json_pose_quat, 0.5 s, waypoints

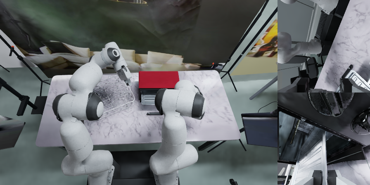R 450 -292 106, 60 68 -42, -2 -51 -86, 8. L 480 8 335, -70 -39 -60, 53 29 -80, 40. Camera -113 -40 1241, 50 -2 -87, -4 -100 0
{"right": {"position": [0.450, -0.292, 0.106], "rotation": [0.465, -0.826, 0.167, -0.270], "gripper": 0.008}, "left": {"position": [0.480, 0.008, 0.335], "rotation": [0.226, -0.455, -0.771, 0.384], "gripper": 0.040}}

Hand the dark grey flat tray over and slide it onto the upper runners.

{"right": {"position": [0.468, -0.295, 0.106], "rotation": [0.462, -0.827, 0.168, -0.272], "gripper": 0.000}, "left": {"position": [0.481, 0.007, 0.336], "rotation": [0.226, -0.457, -0.771, 0.381]}}
